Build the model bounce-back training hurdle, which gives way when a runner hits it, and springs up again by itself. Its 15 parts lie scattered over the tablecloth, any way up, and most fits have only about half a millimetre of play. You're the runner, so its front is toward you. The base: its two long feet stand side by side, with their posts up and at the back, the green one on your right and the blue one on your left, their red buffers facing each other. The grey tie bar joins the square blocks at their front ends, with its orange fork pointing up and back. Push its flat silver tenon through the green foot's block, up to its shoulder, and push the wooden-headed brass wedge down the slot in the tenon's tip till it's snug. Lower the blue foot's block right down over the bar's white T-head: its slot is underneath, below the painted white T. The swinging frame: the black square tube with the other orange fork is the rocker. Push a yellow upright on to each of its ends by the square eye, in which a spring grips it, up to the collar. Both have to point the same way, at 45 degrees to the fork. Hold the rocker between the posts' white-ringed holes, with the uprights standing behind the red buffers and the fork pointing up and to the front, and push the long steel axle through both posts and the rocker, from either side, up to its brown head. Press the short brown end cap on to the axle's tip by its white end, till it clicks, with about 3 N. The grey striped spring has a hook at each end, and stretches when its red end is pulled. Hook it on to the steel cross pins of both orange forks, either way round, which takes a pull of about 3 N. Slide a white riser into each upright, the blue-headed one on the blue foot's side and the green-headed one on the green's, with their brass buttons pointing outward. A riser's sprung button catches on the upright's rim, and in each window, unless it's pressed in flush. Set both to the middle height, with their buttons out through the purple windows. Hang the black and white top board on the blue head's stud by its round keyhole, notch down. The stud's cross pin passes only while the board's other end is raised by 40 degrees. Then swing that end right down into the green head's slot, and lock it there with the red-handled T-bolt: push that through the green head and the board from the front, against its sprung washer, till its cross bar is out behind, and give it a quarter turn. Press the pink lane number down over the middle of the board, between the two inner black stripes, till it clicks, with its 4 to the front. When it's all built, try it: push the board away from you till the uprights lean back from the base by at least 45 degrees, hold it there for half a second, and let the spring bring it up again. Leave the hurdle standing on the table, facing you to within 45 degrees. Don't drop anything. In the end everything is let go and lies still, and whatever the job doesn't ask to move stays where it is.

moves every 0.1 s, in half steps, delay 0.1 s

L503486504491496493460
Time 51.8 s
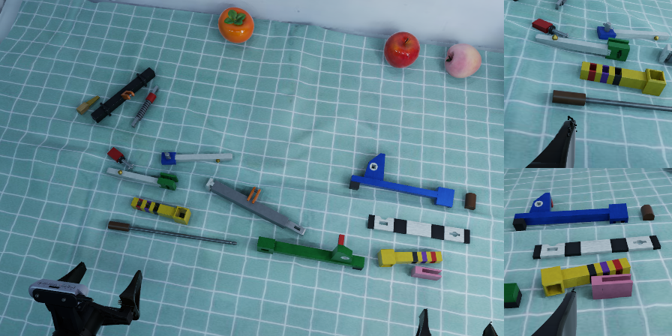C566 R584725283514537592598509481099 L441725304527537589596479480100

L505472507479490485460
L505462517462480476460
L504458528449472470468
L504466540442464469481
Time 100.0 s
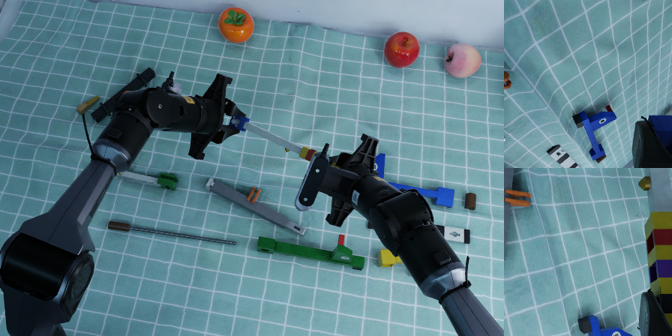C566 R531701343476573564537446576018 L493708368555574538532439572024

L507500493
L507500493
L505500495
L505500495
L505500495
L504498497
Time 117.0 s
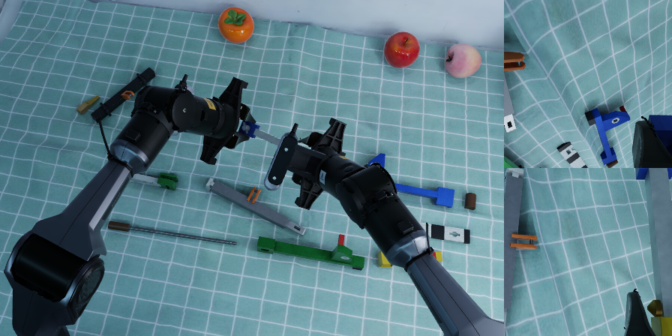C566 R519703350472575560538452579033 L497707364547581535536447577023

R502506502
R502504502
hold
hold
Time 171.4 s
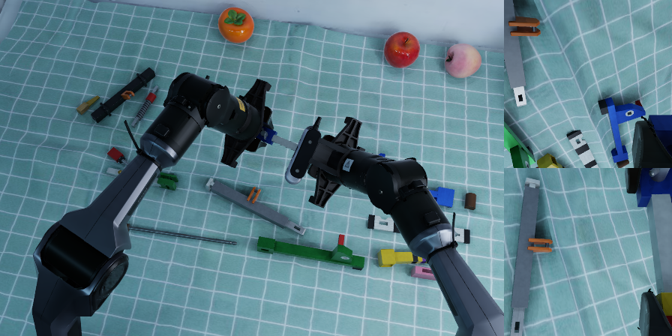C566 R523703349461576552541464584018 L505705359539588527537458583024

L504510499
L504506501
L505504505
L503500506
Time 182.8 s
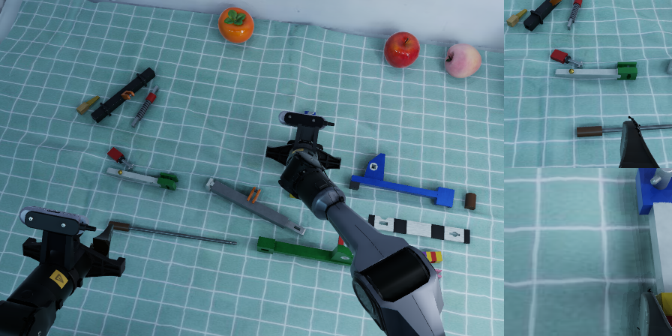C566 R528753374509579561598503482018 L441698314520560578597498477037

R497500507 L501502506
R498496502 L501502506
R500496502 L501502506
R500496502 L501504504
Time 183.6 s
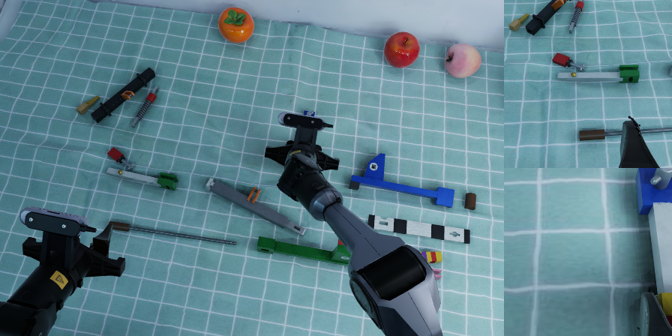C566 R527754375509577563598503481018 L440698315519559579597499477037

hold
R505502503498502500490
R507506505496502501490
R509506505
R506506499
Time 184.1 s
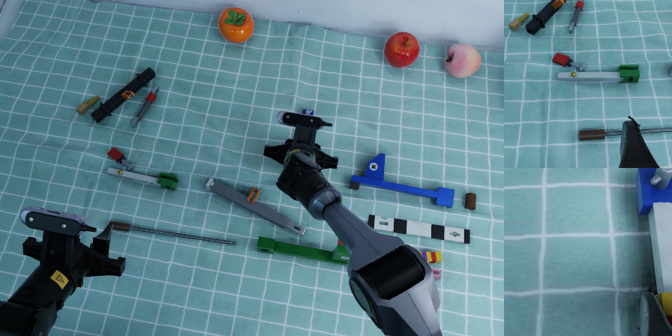C566 R527753376509577563598504481018 L440699315519559579597499477037

R508506499
R510504498
R510504498498502498517
R510504498496502499517
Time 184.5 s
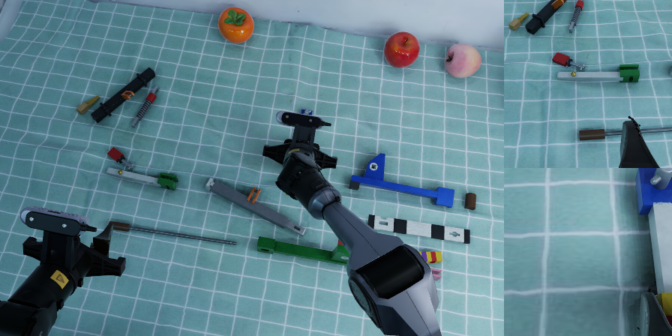C566 R526754376508578563598504482019 L440699315519559578597499477037

R510504498498502500513
R508504499
R506504499
R506504497
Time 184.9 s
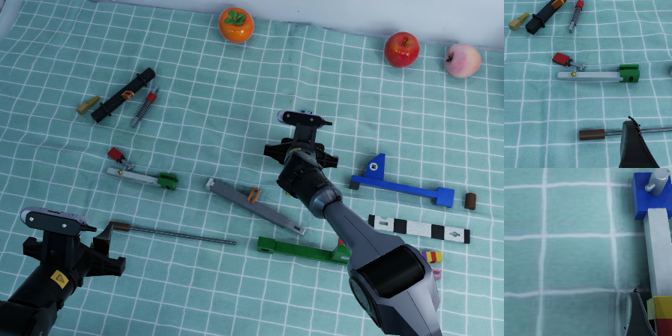C566 R527754376508578562598504481033 L440699315519559578597499477037

R504504497
R502504498
hold
hold
hold
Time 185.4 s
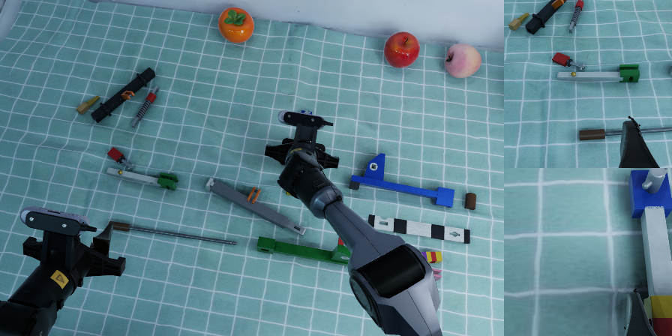C566 R527754376509578562598504481033 L440699315519559578597499477037

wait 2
R496488490 L504504513492510513500
R491476483 L508506525486518527500
R493460471500502500500 L513508544477532546500
R494446462500504500500 L519510556473542557500
R519438456499516504500 L523520565470550564500
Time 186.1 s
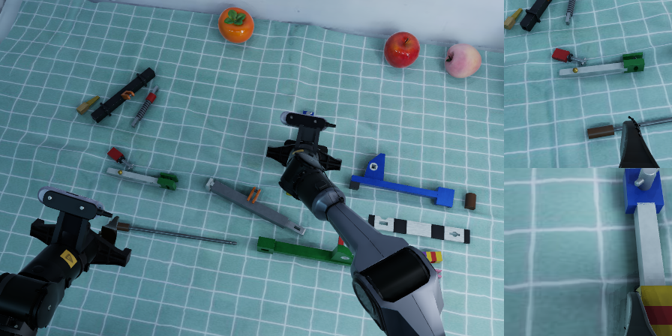C566 R528751373510578561598503479033 L442701320517569570593511466037

R544436458498528511500 L525526567468554564500
R576436455497548517500 L527534567468554562500
R602434455497562521500 L527540567468556562500
R619436448498572523500 L529552564465558560500
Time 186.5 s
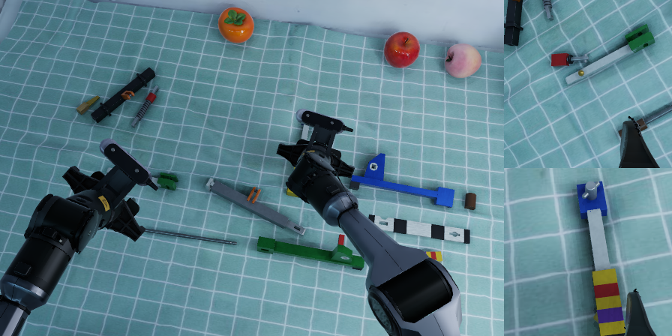C566 R536741366516580558593508463033 L447708332508586550571531436037

R622440442498576523500 L531556564465558558500
R616462428495576519500 L534564561465560558500
R610482419491574518500 L536570557465560556500
R600512407484570511500 L535576551462560555500
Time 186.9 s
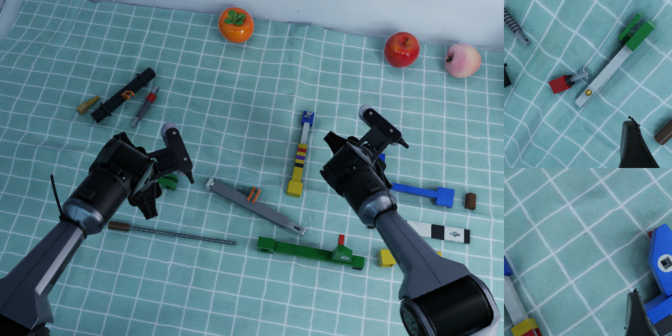C566 R556732356530583547568516428033 L453719343492595532534532412037

R595534397477568508500 L534582547460560555500
R587548389472568503500 L531584540462556553500
R582550383472568501500 L527582532461554549500
R572542381473566498500 L520564521470542539500
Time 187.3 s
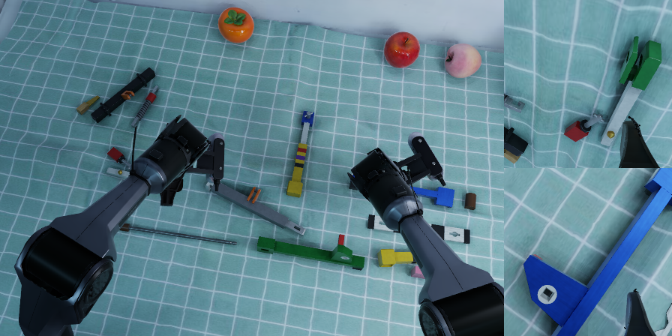C566 R572737339542588522535507407033 L459735352473595517495516401037

R564534382473562496500 L514548514477532530500
R547522403479550497500 L507520505487518518500
R534514424483540497500 L502500502494508511500
R517506455489524498500 L500490498497504507500
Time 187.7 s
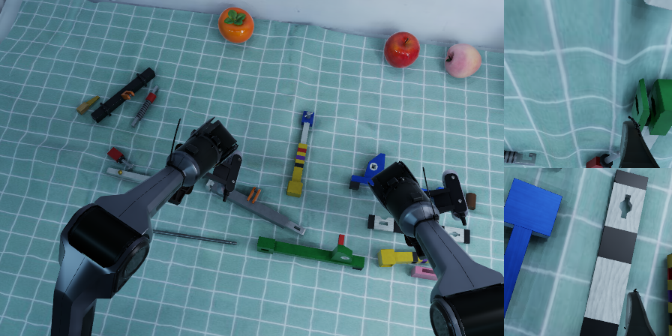C566 R582742322547588496504493400033 L461745354462592511476502403037

R506502477494512499500 L498486498
R500500488 L497488496
R499500492 L497488496
R499500492 L500490498
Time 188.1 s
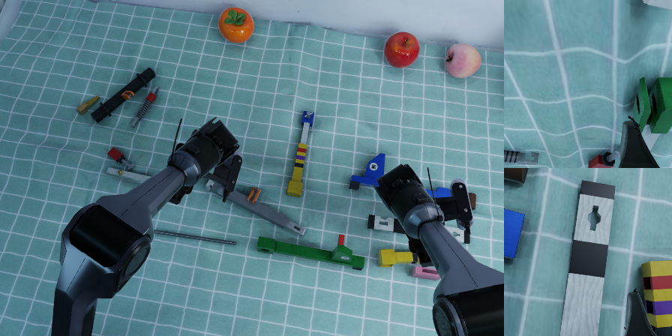C566 R584742318547588490497491400033 L461744354461592511475501403037

R499500492 L500492498
R499500494 L500494498
L500496498
L500496498
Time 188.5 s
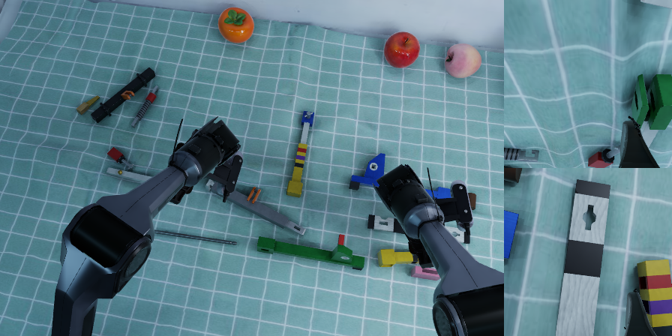C566 R583743318547588489496490401033 L461744354461591511475501403037

L500496498
L498496498
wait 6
R508512497496504499500
R513524494489506498500
R521538491488508498500
R523548490486508498500
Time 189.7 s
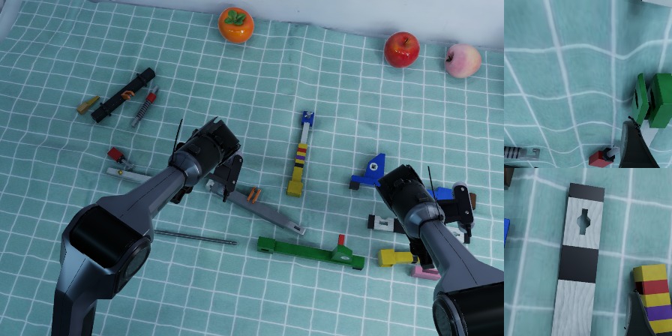C566 R585744316547587486494487401033 L461743354461591511475501403037

R521546493492504499500
R517544495
R512536500
R511530502
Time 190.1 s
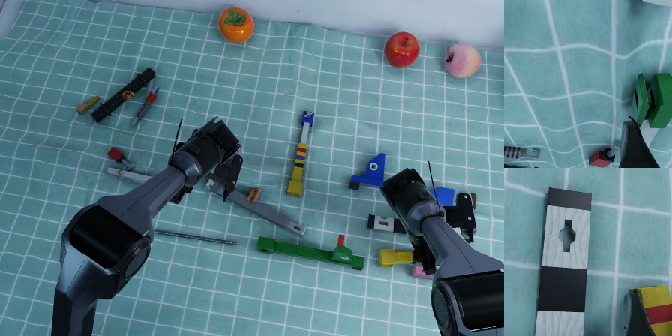C566 R588750314547586479490482402033 L461743354461591511475501403037

R509522505
R505514507
R505510507
R503510508
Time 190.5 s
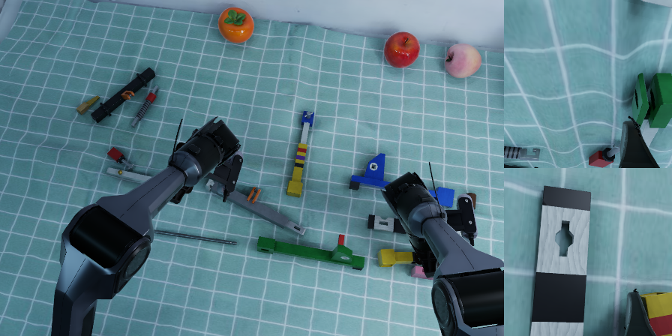C566 R589752313546586479490482402033 L461743354461591511475501403037

R503510508
R503510508
R503508506500498500467
R503504504500498500467
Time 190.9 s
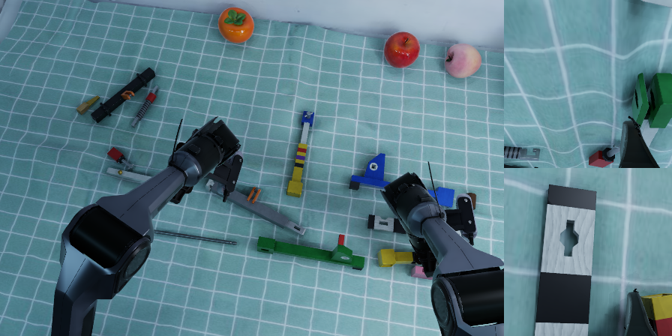C566 R589753314547586480490482402026 L461743354461591511475501403037

R500502502500500500481
R500502502500500500482
R500500502500500500482
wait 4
L494512501
L488526502494496501500
L485540505494496501500
L479554507494496501500
L483556509
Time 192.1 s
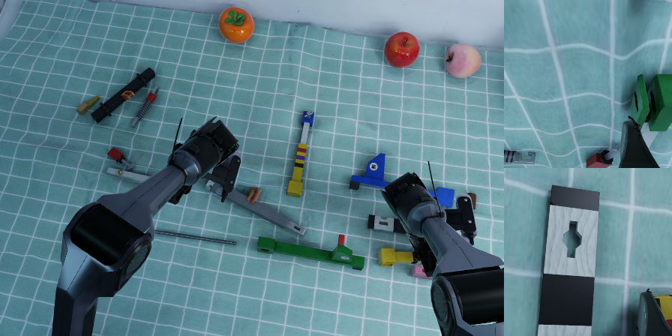C566 R589753314547586480491482402019 L459746354459591509476498403037

L488554512
L497544519503502495500
L504538526507504493500
L513530528511506490500
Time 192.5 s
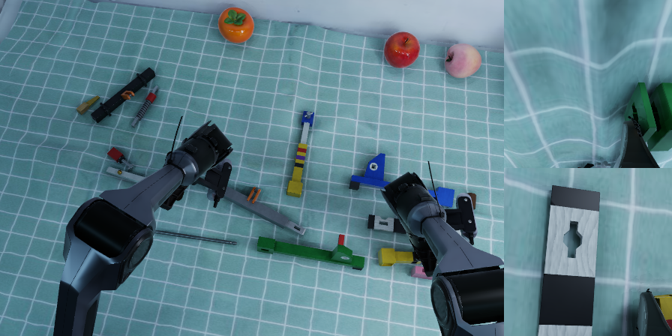C566 R589753314547586480490482402019 L455751352455589502478492403037

L517526528510506488500
L519522529512506488500
L521522529512506488500
L521522529512506488500
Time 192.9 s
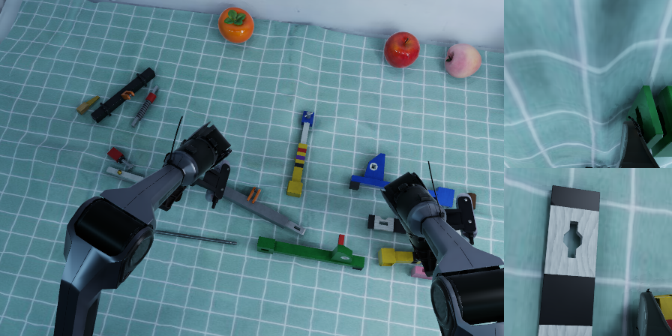C566 R589753314547586480490482402019 L454752352455589502478491403037

L521520529512504488500
L518518525511504490462
L513512520507504493462
L510508515505502493477
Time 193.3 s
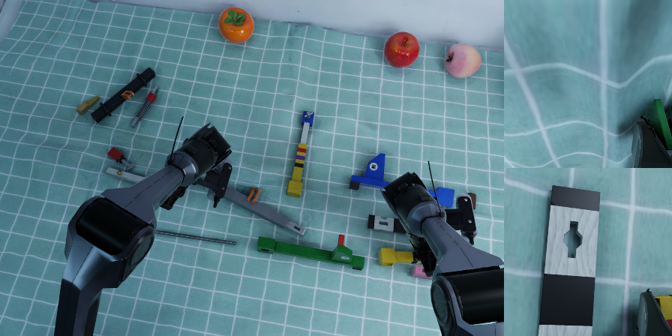C566 R589753314547586480490482402019 L455753353457590505477494403024

L508506511503502495477
L508506511503502495477
L508506509
L508506509
L508506509
L508506509
L508506509
L508506509
L508506509
L508506509
R502488510502498500490 L494488499502502498490
R505474517504498499490 L480470491500500502490
R509458533508490499490 L468454493504504501490
R513444542510484498490 L459440497509508503490
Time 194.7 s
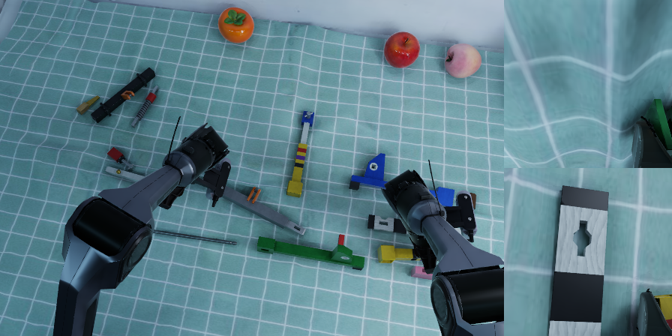C566 R589752316547586482491484402019 L454753354458591507477496403024

R515438556513462494490 L459428533525526504490
R517434566515444492490 L460422567539540504490
R512434575514428488490 L474414591550556506490
R505436582516416485490 L486408602554564505490
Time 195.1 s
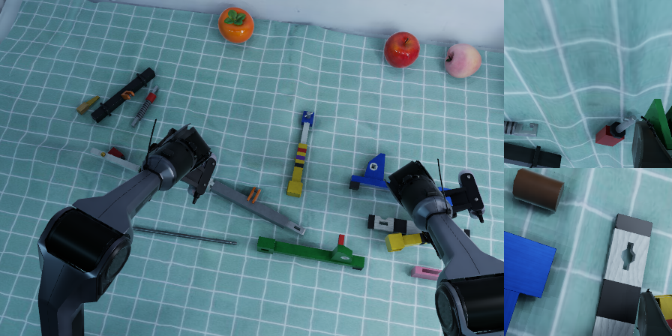C566 R592745325551586496511489401019 L447743359459588524464508407024

R494438578513412482490 L506404588552572508490
R486436575511412478490 L518400576548576510490
R475432573510412474490 L537408551540580512490
R469428570510412472490 L548414533536582512490
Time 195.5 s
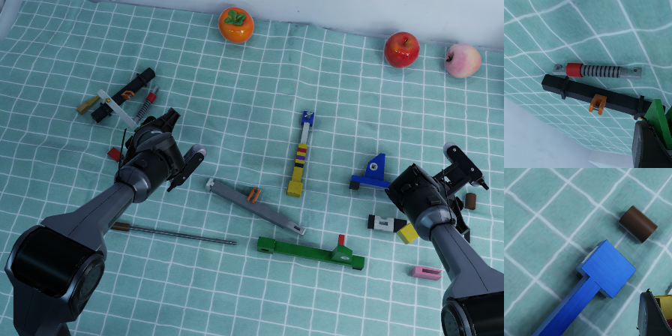C566 R593737338554580526553492416019 L447731373474576560431529433024

R460426563509412470490 L556436507526580512490
R453426558507414468490 L557454489520576511490
R444426552507416466490 L553464477516568510490
R437426547508416464490 L548466472514560510490
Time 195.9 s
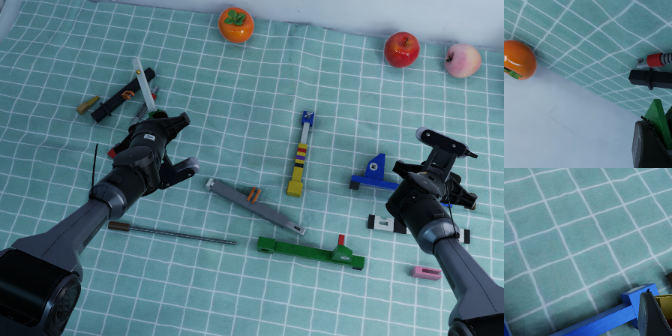C566 R589727349547571552584482448019 L455724375502566575409532473024

R429426538508416462490 L572454468518562499490
R424426531508416460490 L595444464522566488490
R418430521507418458490 L571448464521554494490
R415432514509420456490 L535458466519540507490
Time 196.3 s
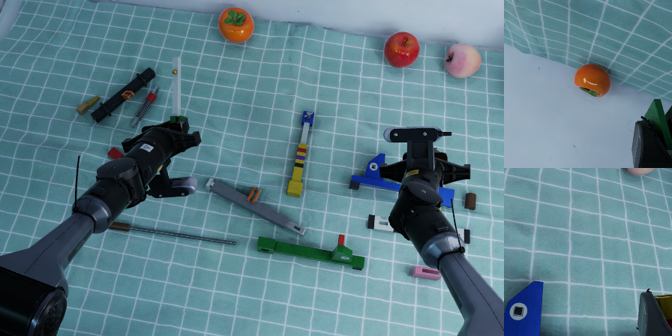C566 R579717356532562572593465488019 L466720370529560574407535509024

R412442504507422454490 L506464465521532519490
R411450498505422455490 L498466462524530520490
R409458488504424453490 L522450438533546519490
R408462483504424451490 L547436413541560518490
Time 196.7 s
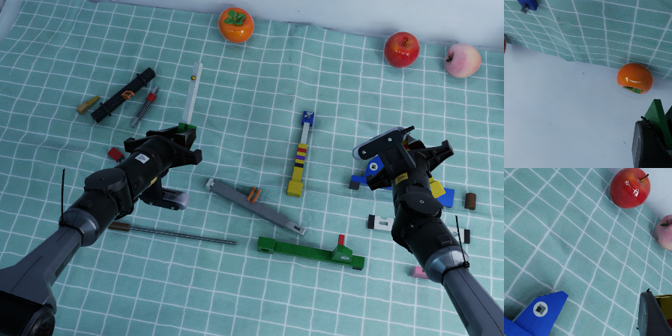C566 R566710358513555582579444525019 L469716364540556573408525531024

R407462475508424450490 L561444387539572514490
R408460470512424451490 L564458370534578513490
R430462469513440457490 L554482356526578512490
R450466470514454459490 L545498343520578513490
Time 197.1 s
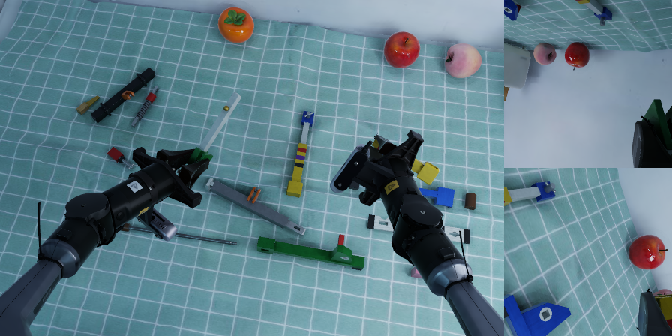C566 R552706356494553585544425550019 L478710346564547561427511568024

R469468471512464462490 L536506348512572512490
R477470471512468464490 L530510357508566513490
R431462463519450477490 L531498402506546509490
R383452454521432493490 L535486440505530505490
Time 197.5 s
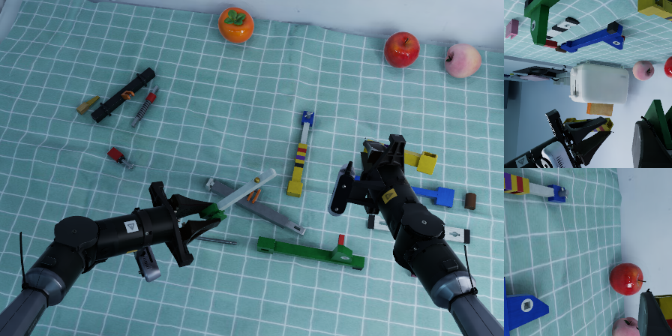C566 R548703352487550585514416552019 L484712322580549534459504591024

R389454453521436493490 L533476476504514501490
R422460456521448482490 L531470493504506499490
R451464459524458474490 L521470505
R459466458526462471490 L511478508
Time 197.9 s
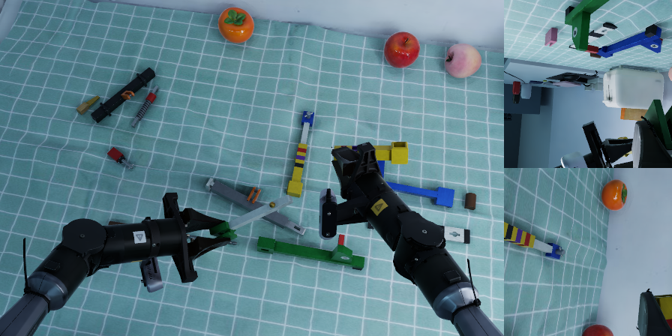C566 R533699346465545582492411545019 L488711316582551525468504595024

R446458442535450466490 L505482507506498501490
R432452428541440463490 L503484508506498501490
R426448417543436465490 L503484508506498501490
R427448415542438469490 L501486506
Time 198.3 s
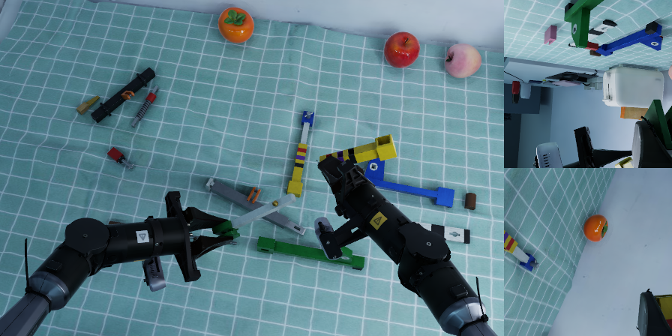C566 R525694338452540578464410524019 L489710317582550526468503595024

R443460426536448474490 L501488504
R456468438529460481490 L500492502
R471478460519476491490 L500496502
R482482475512486496490
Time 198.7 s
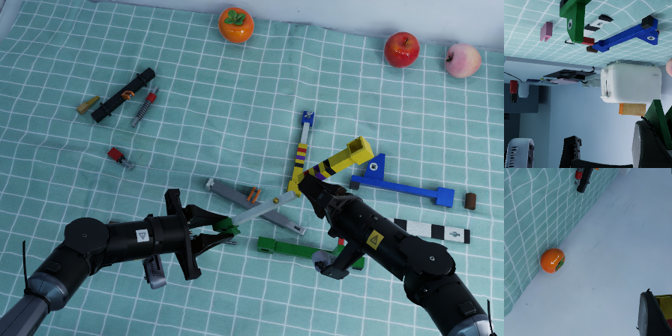C566 R517690329438535570448415496019 L489709317582550528467501595024

R489484482506494501490
R492484485503496504490
R493486485503496504490
R494486487
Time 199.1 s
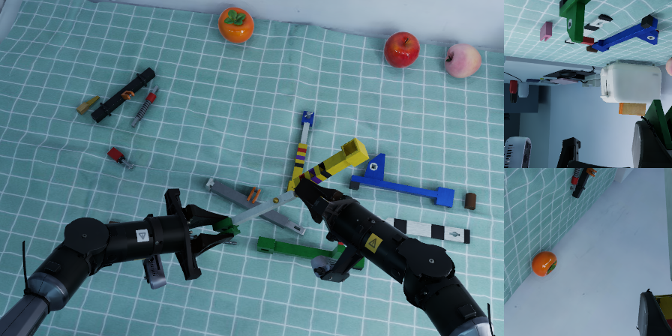C566 R516689327437534569446416492019 L489708317582550528467501595024

R494488489
R495492493
R497496496
hold
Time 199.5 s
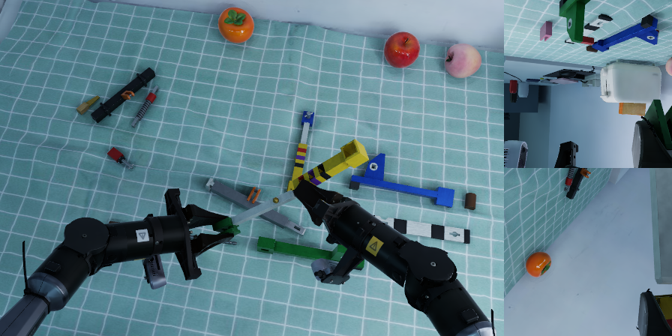C566 R516688326435533569447416491019 L489708317582550528467501595024

hold
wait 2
R502500500505498505490 L500500500500500500490
R504500499511498508490
R502500498518496509490
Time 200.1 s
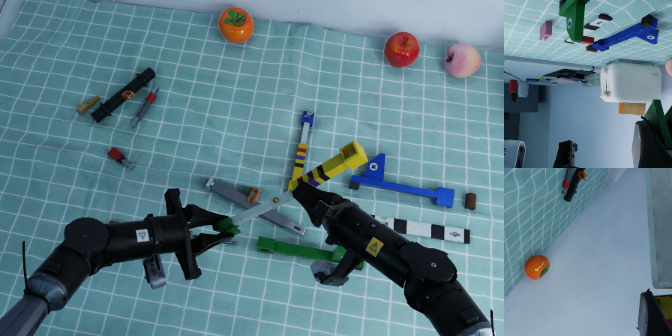C566 R515688325434531568449415490019 L489708317582550528467501595024

R506500501520496511490
R507500503520496511490
R507502503518496511490
R505504503518496511490
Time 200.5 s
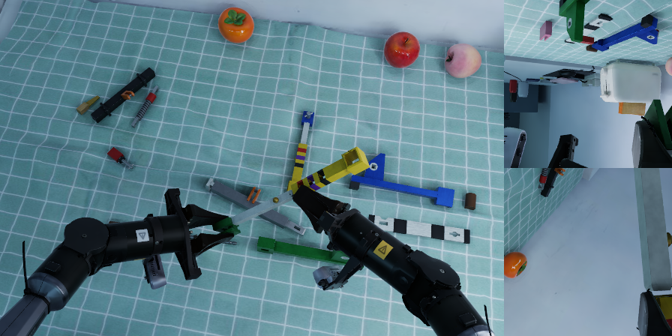C566 R515688324430520569455413480019 L489708317582550528467501595024

R504506501518496511490
R505504503513496506490
R505504505509498503490
R505504507
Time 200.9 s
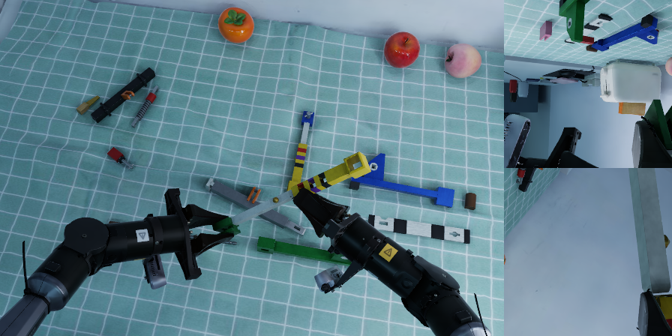C566 R515688323427510568461412472019 L489708317582550528467501595024

R503506506
R503506508
R503508508
R503506506
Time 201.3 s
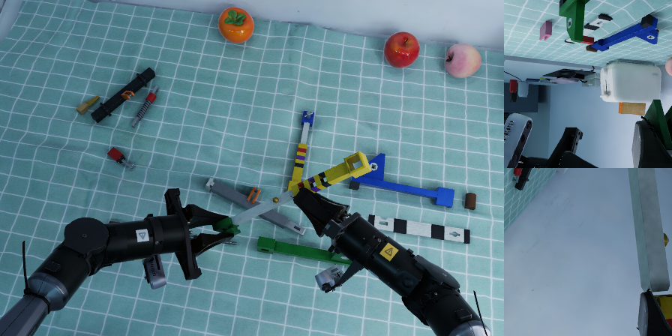C566 R515688323427509568462413470019 L489708317582550528467501595024

R503502504
hold
hold
hold
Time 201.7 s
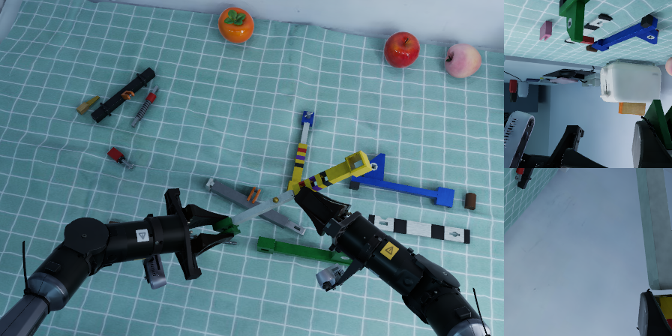C566 R516688324427509568461413471019 L489708317582550528467501595024

hold
L502498500
L504494501
L506492501
L506492501
L504496501
hold
